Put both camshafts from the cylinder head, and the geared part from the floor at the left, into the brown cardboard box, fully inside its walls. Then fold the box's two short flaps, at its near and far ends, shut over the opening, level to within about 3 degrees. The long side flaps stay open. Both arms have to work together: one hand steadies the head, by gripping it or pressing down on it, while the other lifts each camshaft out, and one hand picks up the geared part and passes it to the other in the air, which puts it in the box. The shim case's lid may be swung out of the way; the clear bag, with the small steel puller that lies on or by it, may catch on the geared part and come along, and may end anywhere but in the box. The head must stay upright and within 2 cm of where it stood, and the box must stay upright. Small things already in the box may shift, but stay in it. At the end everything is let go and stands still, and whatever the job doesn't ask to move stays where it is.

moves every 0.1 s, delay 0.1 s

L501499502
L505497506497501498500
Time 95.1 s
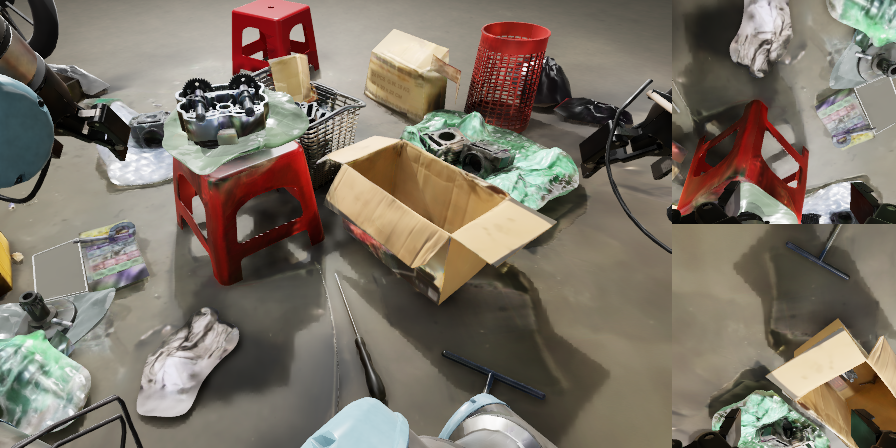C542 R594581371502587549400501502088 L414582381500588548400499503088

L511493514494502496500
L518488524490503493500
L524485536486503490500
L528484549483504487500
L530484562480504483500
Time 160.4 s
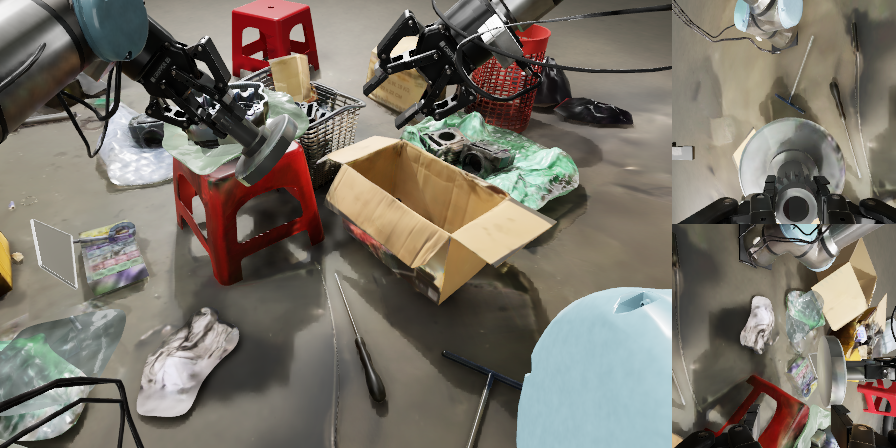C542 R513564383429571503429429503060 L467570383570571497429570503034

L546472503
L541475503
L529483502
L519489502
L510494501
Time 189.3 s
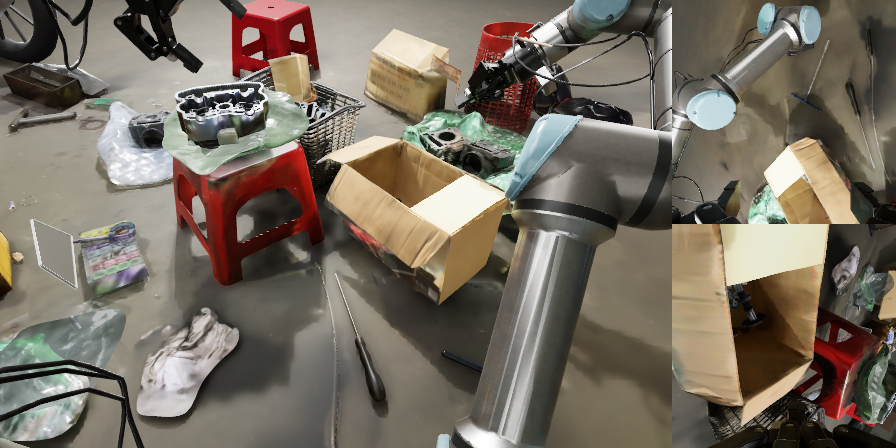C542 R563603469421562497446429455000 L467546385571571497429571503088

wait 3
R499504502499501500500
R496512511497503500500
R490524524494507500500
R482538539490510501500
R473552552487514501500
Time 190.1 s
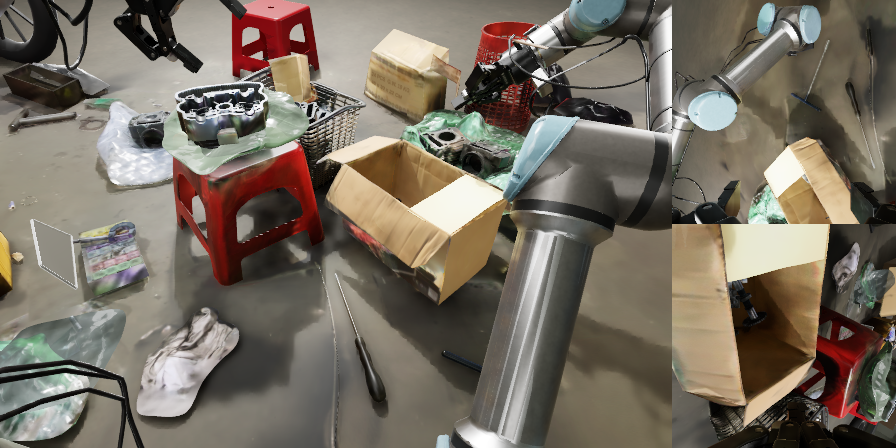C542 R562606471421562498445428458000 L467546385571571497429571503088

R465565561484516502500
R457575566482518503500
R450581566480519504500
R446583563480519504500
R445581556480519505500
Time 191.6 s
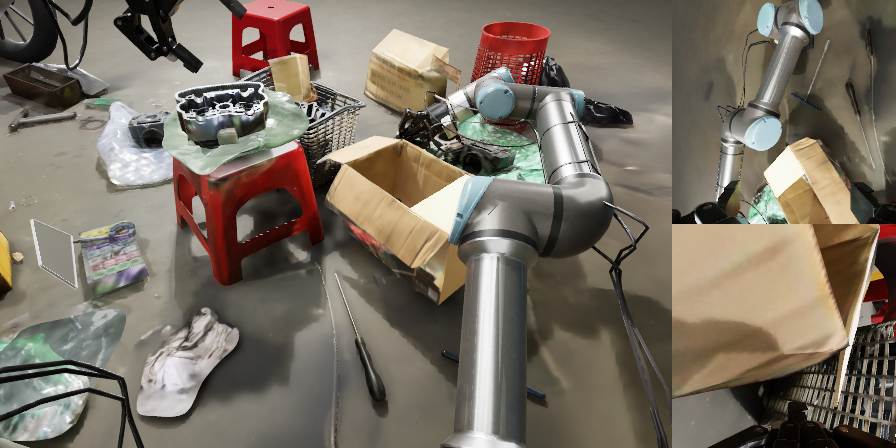C542 R534649504418557504444418507000 L467546385571571497429571503088

hold
hold
R501498500
R501498500
R501498500
R501498500
R501498500
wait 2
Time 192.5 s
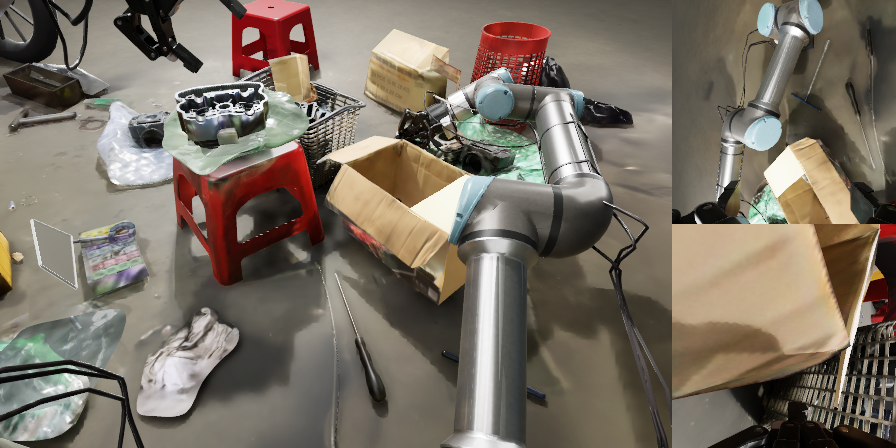C542 R534649504418556504444418507000 L467546385571571497429571503088

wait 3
R496501496
R491501493
R487500490
R483500487500499501500
R481496489502498504500
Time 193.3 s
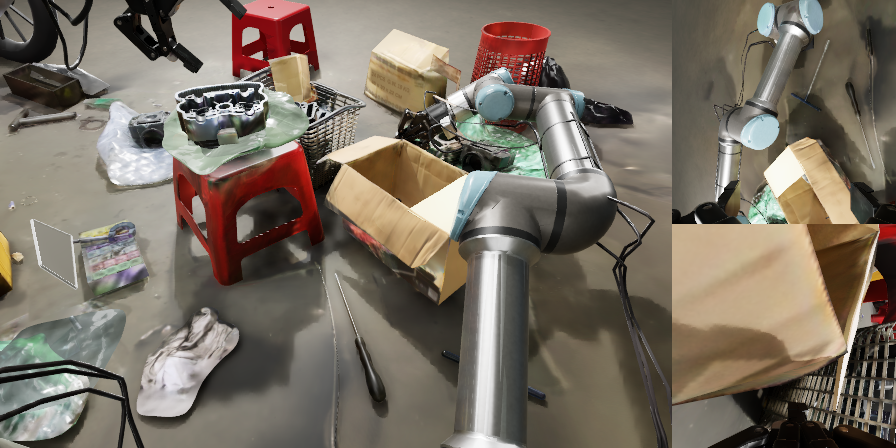C542 R533649503418557504444418507000 L467546385571571497429571503088

R482493491504496507500
R485489495507495509500
R487486498508494511500
R490483501510494511500
R492480503512494511500
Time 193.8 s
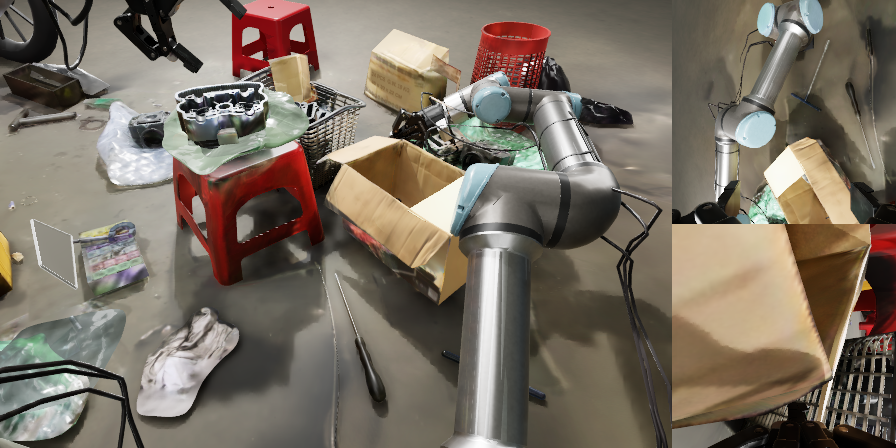C542 R528646500414551504449414501000 L467546385571571497429571503088

R495480503513495511500
R496478503514495510500
R498475501515495509500
R499473500515495507500
R502468497515495506500
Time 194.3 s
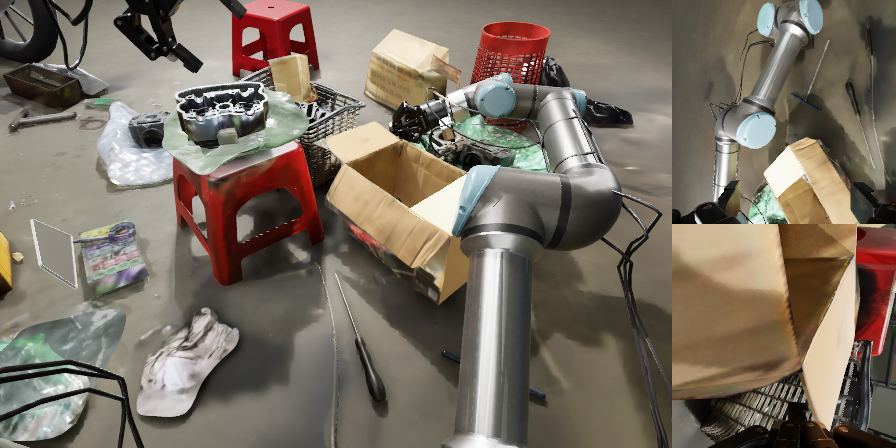C542 R527639501409541505459410486000 L467546385571571497429571503088

R505462494514495505500
R509458489511496503500
R512456484508497502500
R514461481505497500500
R516467479503497499500
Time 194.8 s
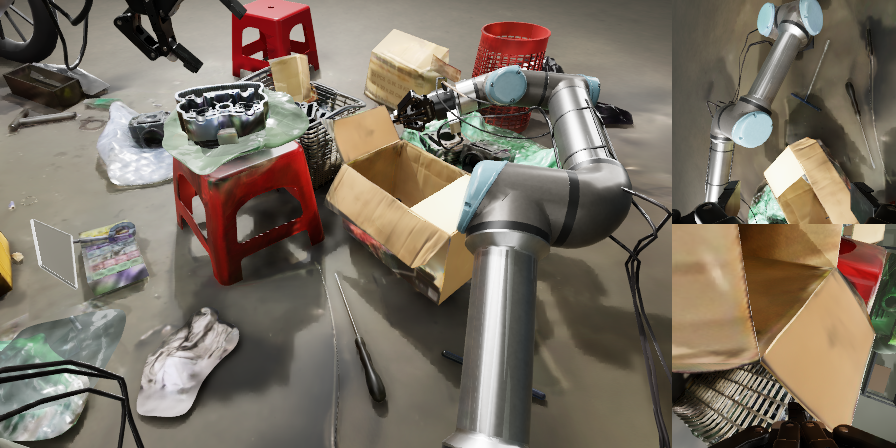C542 R529628499407536505464411473000 L467546385571571497429571503088

R516476479502497497500
R515483480501497496500
R515488480501496496500
R514491481501496495500
R514494481501495494500
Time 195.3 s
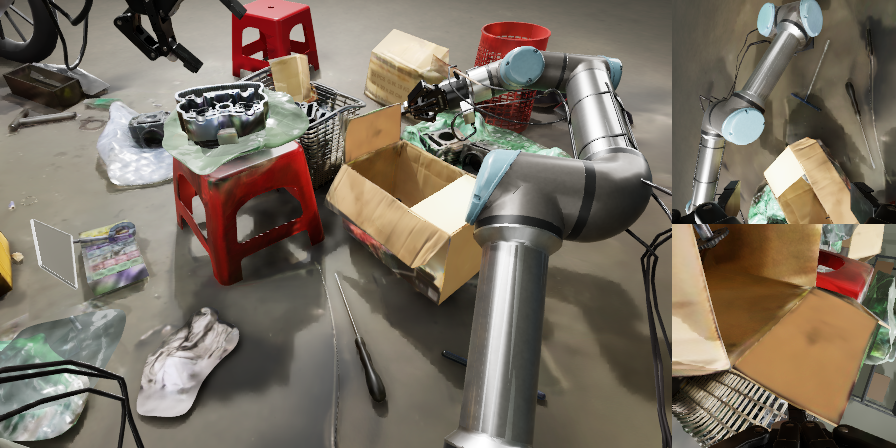C542 R534621493408538503463412469000 L467546385571571497429571503088

R513495481501495494500
R512497480501494492500
R512498479502493491500
R511500479502492490500
R511501478502492489500
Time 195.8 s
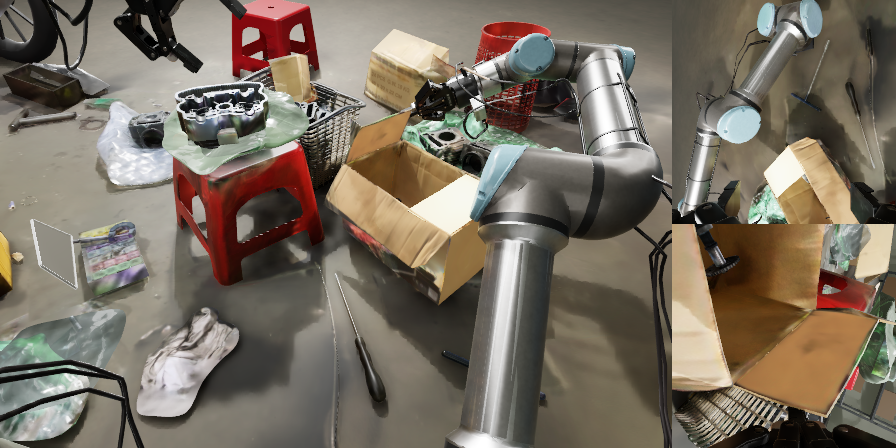C542 R538620487411545499458416466000 L467546385571571497429571503088

R510503478502491488500
R510504478501491487500
R508506478501491487500
R506508478500490487500
R504510479500490487500
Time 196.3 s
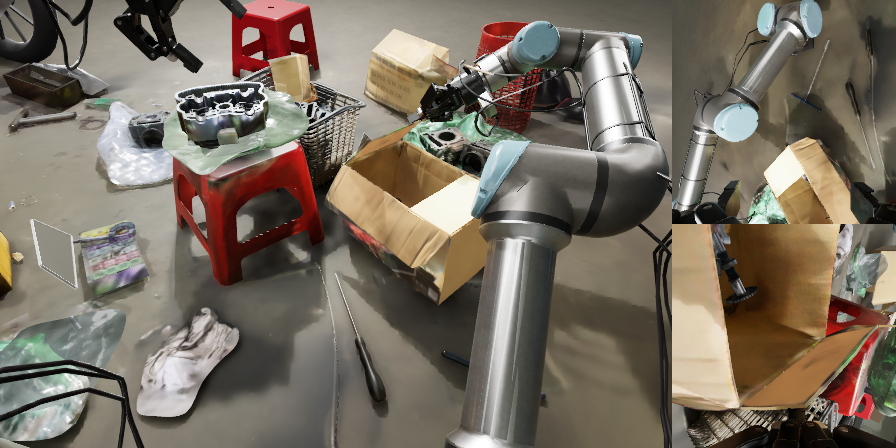C542 R542621481417556492452422460000 L467546385571571497429571503088

R503512479499490486500
R503514480499490487500
R502514481499491487500
R501511486500493490500
R500511487500495492500
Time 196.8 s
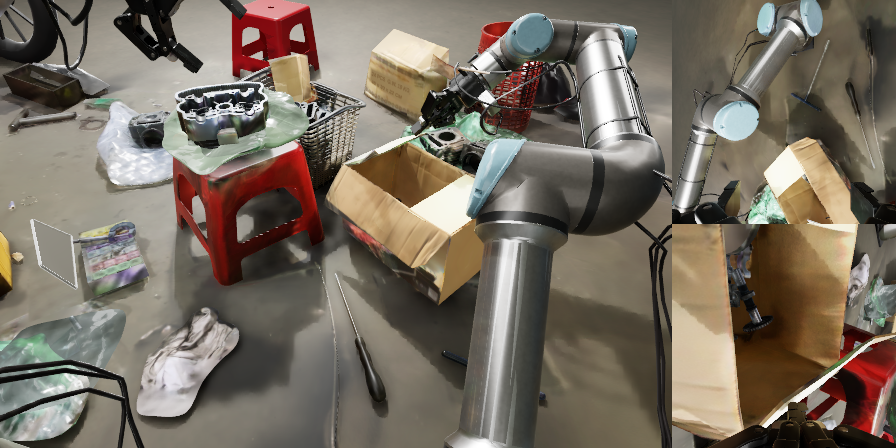C542 R543624475427566484446429455000 L467546385571571497429571503088

R500512488501496493500
R500512489501497494500
R499512490501497494500
R499512491501498495500
R499512492501498495500
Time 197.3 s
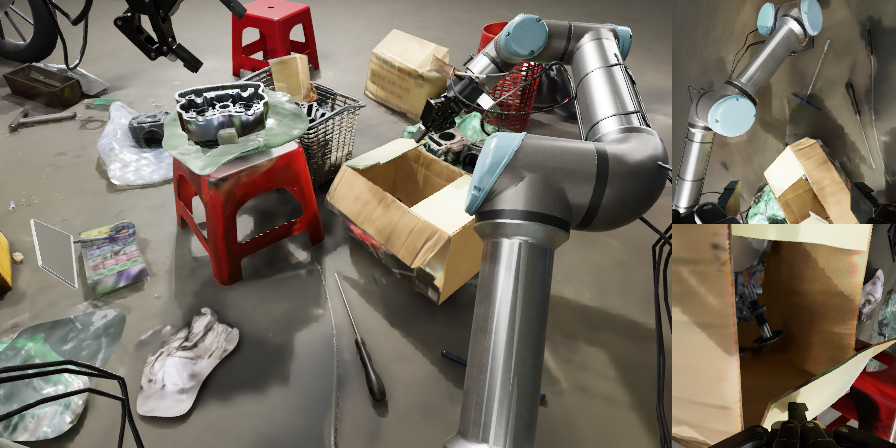C542 R544627471433572482442434452000 L467546385571571497429571503088

R499511492501498496500
R499510493501499496500
R499509493501499496500
R499508494501499497500
R498508495501499497500
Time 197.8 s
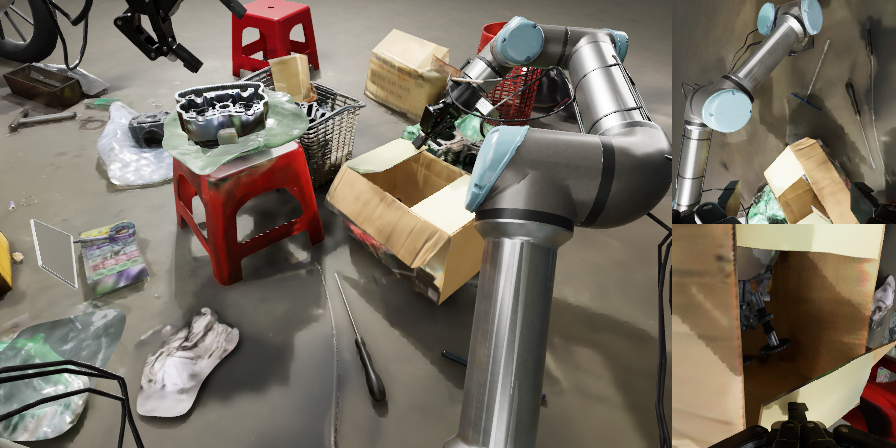C542 R544630469436575482440437450000 L467546385571571497429571503088

R498507495
R498507496
R498506496501499498500
R498505496
R498505497
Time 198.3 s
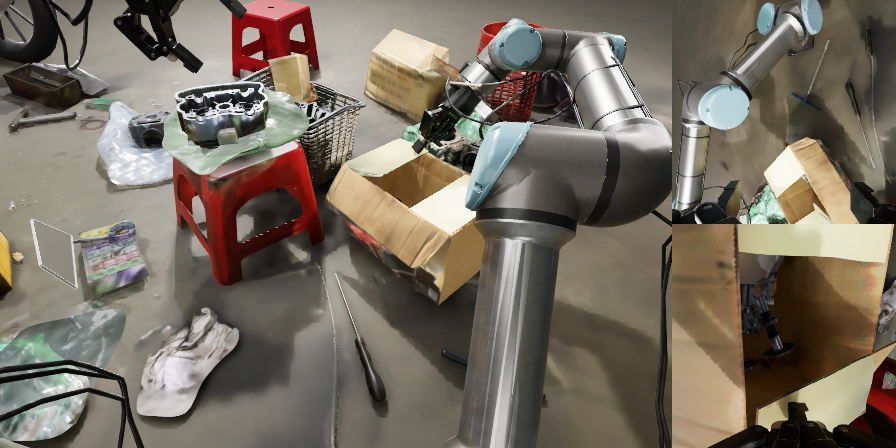C542 R544632468438577482439439449000 L467546385571571497429571503088

R498505497501500498500
R499505497
R499505497
R499504497500499498500
R498504497
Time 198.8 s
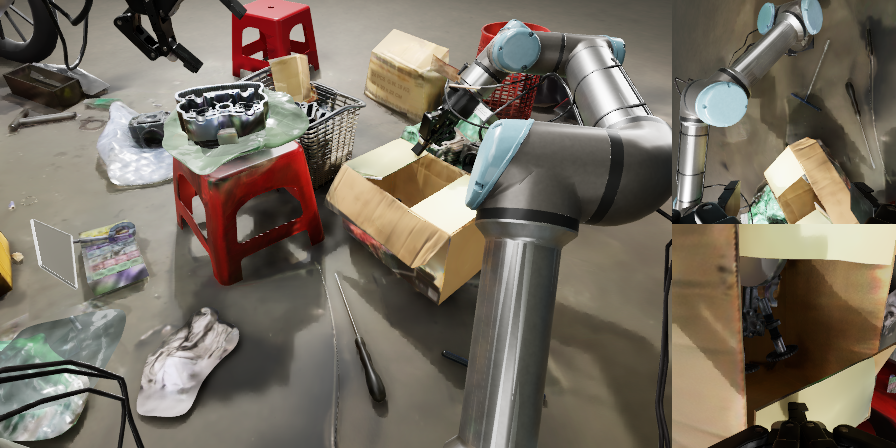C542 R545633467440578483438441449000 L467546385571571497429571503088

R498504497
R498504497
R498505497500499499500
R498504497
R498504498
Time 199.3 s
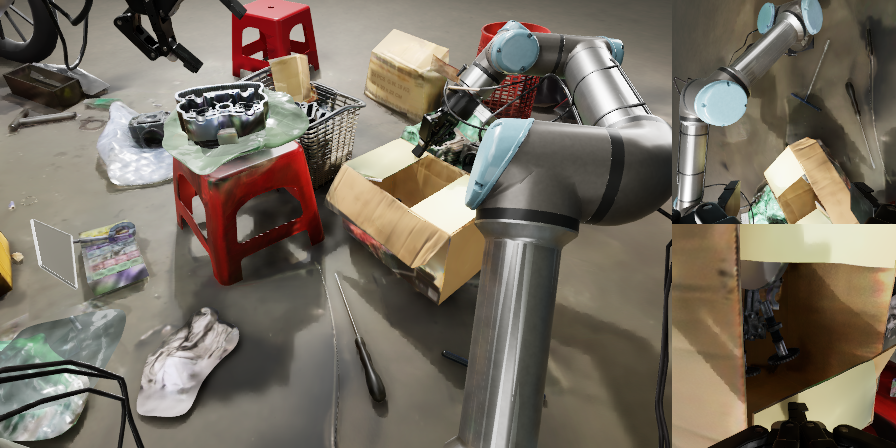C542 R545634466441579483438442448000 L467546385571571497429571503088

R498503498
R498503498
R498503498
R498503498
R498503498
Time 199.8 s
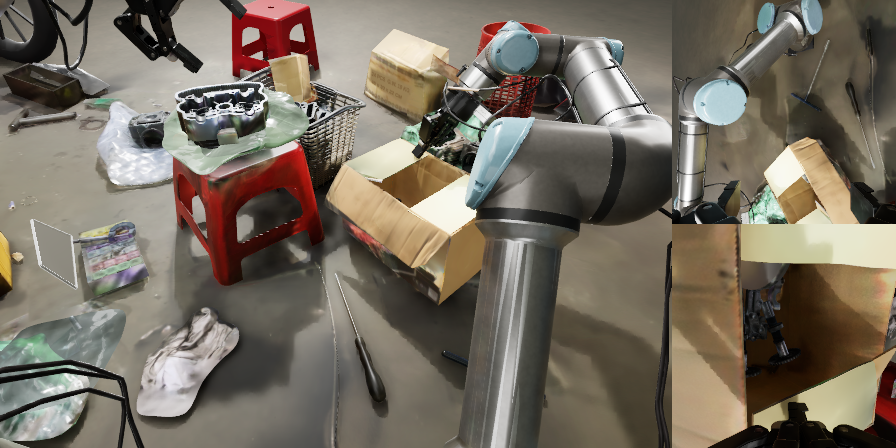C542 R545634466441579483437442448000 L467546385571571497429571503088

R498503499
R498503499
R502491495
R506479491
R513459484500500499526
R519441480501500499526
R524431475501500499540
R526425473500500500540
R524432475500500500540
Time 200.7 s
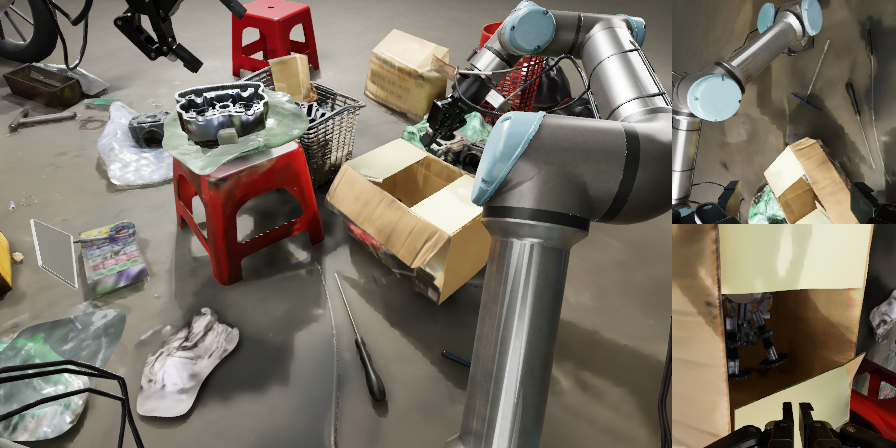C542 R549622462442579483437443447016 L467546385571571497429571503088

R521441478500500500540
R514459484500500500540
R509475490500500500540
R505486494500500500540
R502494497500500500532
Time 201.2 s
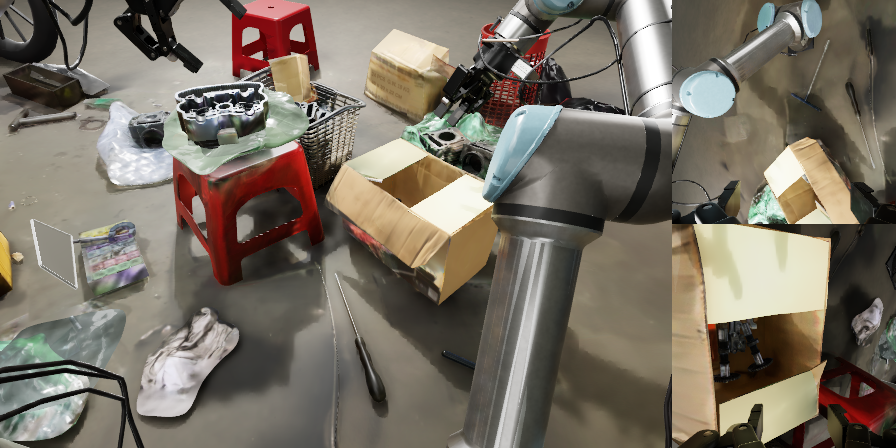C542 R555606456442579483437443447062 L467546385571571497429571503088

R501497499500500500519
R500499500500500500511
R500500500500500500505
hold
hold
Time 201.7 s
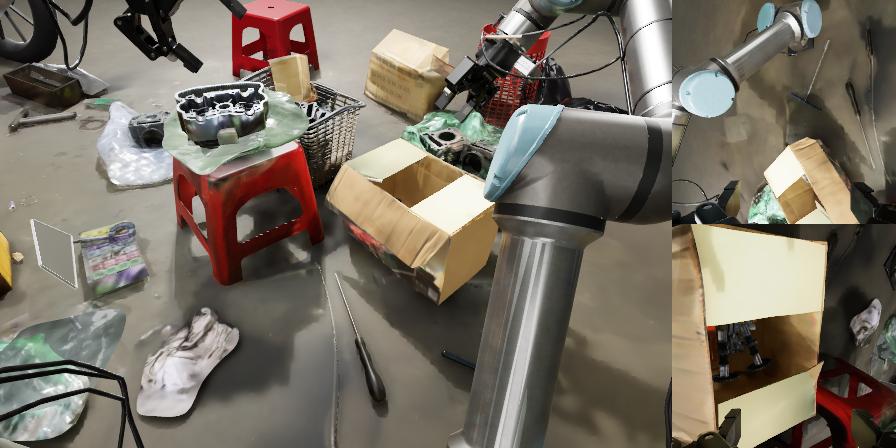C542 R555605455442580483437443447088 L467546385571571497429571503088

hold
hold
hold
hold
hold
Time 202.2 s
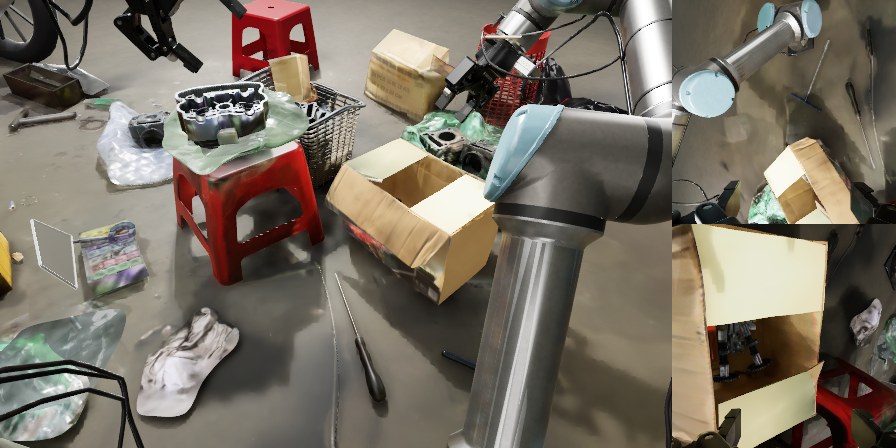C542 R555605455442580483437443447088 L467546385571571497429571503088

hold
hold
hold
hold
hold
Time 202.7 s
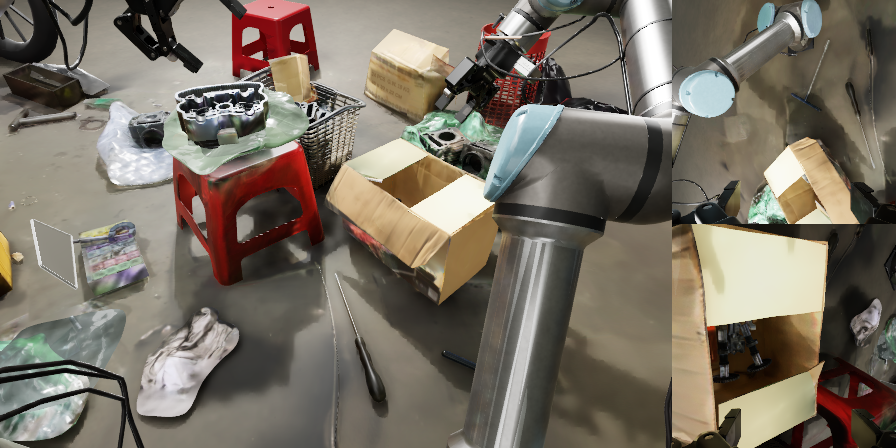C542 R555605455442580483437443447088 L467546385571571497429571503088

hold
hold
hold
hold
hold
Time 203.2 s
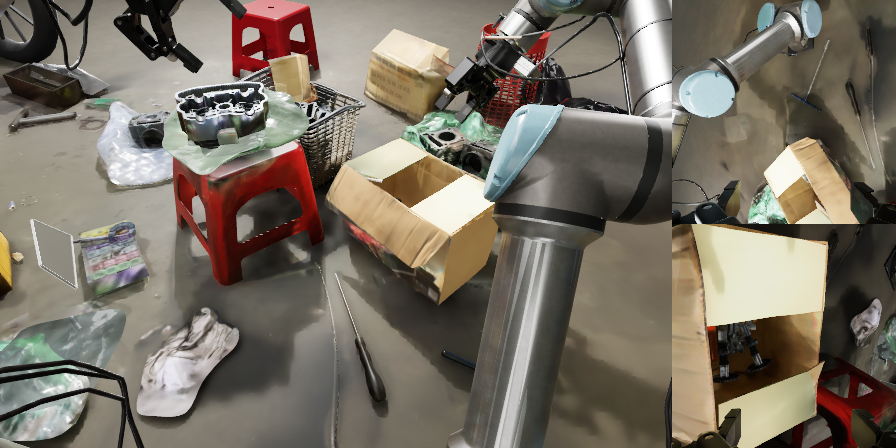C542 R555605455442580483437443447088 L467546385571571497429571503088

done
